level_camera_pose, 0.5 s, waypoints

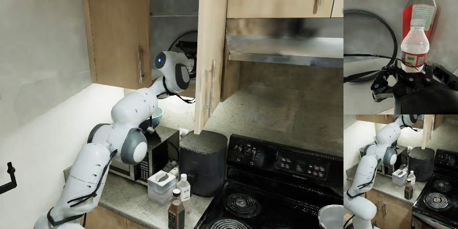R 186 224 1315, 69 18 71, 72 0 -70, 78. Camera 965, 0 35 94, 100 0 0
R547556579569518571572500430078

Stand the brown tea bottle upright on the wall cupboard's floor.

R531560562571519568570499428078
